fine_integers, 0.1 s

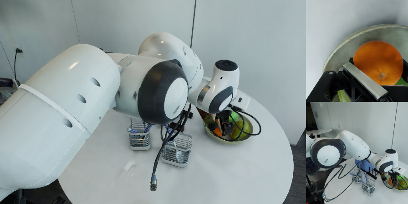R 779 -222 39, 23 -6 -97, 77 62 15, 71. Camera 10 -251 710, 73 33 -60, 41 -91 0
77868,-22164,3923,12739,26062,706,7116

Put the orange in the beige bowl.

77696,-22117,3772,12866,26004,685,8587
